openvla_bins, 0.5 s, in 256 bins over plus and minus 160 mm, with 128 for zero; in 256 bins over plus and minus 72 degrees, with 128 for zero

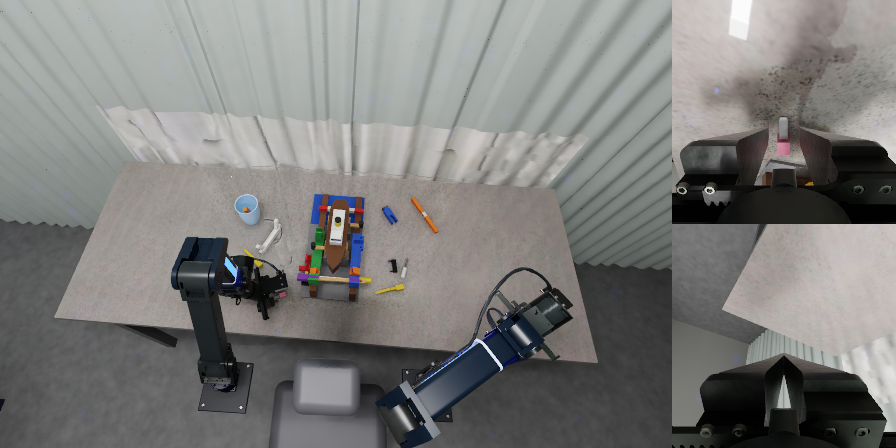R 449 228 851, 52 12 85, -52 -74 42, 0. L -202 238 1186, 43 32 84, -27 -85 46, 31. Camera 1173, 0 -47 -88

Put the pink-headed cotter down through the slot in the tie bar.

128 128 128 128 128 128 0 128 127 129 129 129 128 0
